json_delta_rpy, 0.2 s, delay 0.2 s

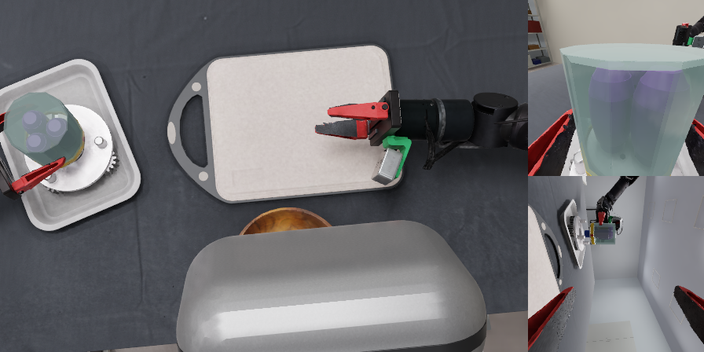R 376 -82 155, 8 99 9, 0 -9 100, 91. L 405 328 120, 42 -91 -7, -91 -42 0, 85. Camera 154 39 1038, 17 -2 -99, -12 -99 0

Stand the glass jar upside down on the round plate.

{"left": {"position": {"x": -0.1, "y": -2.5, "z": -11.8}, "rotation": {"roll": 0.2, "pitch": -0.3, "yaw": 0.0}, "grip": 0.66}}
